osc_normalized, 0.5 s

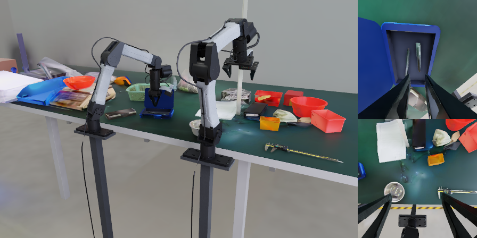R 273 -352 299, 45 3 -89, 2 -100 -2, 98. L 335 148 83, 2 2 -100, -91 -40 -2, 31. Camera -938 -675 559, 83 44 -36, 46 -89 -1

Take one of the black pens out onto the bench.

[0.000, 0.000, 0.000, 0.000, 0.000, 0.000, -1.00, -0.003, 0.000, -0.022, 0.004, 0.009, 0.003, 0.39]
